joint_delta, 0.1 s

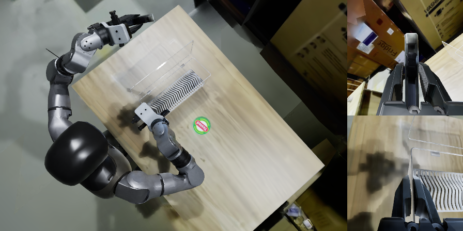R joints -54 -49 29 -44 64 76 8, 227 -6 108, 27 65 -71, 96 -22 16, 2. L joints -86 59 -23 -8 -17 67 -39, 412 128 345, 90 -34 -27, -43 -63 -64, 21. Camera 148 -177 1027, 13 9 -99, 57 -82 0

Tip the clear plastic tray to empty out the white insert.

R471391497507504466583498 L500500500500500500500479
